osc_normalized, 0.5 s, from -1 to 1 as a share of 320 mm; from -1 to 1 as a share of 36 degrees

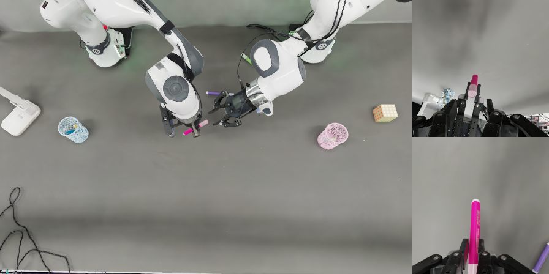R 455 -40 153, -11 8 -99, -96 -26 9, 15. L 446 32 209, 14 -74 -65, 89 38 -25, 42. Camera 832 34 1057, -34 -4 -94, -1 100 -4

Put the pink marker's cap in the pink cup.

[0.000, 0.000, 0.000, 0.000, 0.000, 0.000, 1.00, 0.000, 0.001, -0.002, 0.000, 0.000, 0.000, 0.02]
